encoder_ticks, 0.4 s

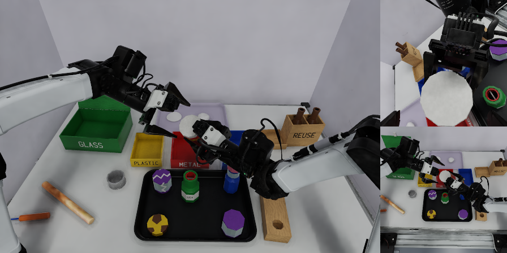R joints 50 105 47 60 1 -31, 329 -5 225, 65 76 5, -63 57 -52, 59. L joints -36 105 99 -41 47 76, 314 36 280, -4 -86 -51, -78 35 -53, 89. Camera -169 5 677, 75 0 -66, 1 -100 1
2618,3246,2588,2736,2059,1691,59,1643,3242,3171,1581,2584,2909,89

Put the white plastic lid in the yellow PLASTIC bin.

2618,3249,2590,2729,2060,1692,19,1602,3281,3211,1600,2547,2887,90
